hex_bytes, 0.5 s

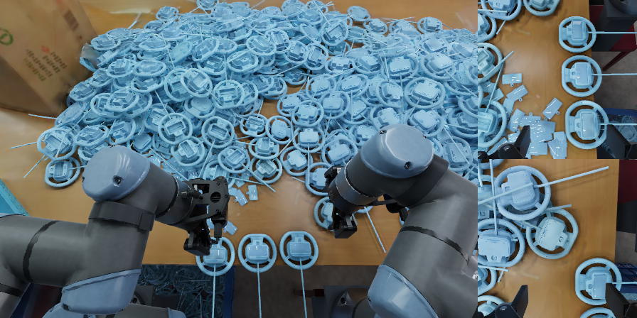R 218 612 167, 0 100 0, 0 0 -100, 88. L -55 586 130, 34 94 0, 1 0 -100, 87. Camera 750, 0 89 45, 100 0 0

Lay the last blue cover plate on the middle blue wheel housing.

done
